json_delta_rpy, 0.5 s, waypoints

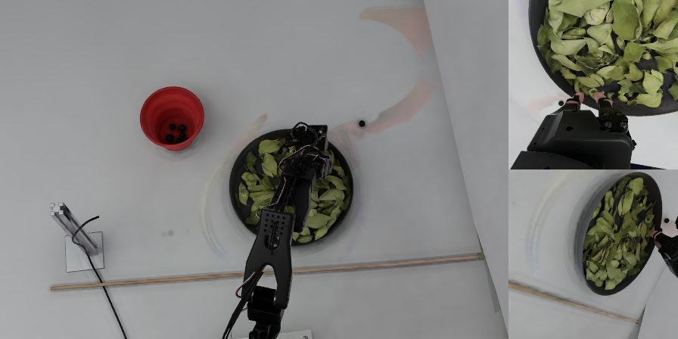R 319 -141 56, 36 -28 -89, 24 95 -20, 15. Camera -146 27 1358, 33 -4 -94, -12 -99 0

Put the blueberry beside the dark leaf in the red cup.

{"arm": {"position": {"x": -5.7, "y": -13.4, "z": -10.0}, "rotation": {"roll": -0.4, "pitch": 1.0, "yaw": -1.0}}}
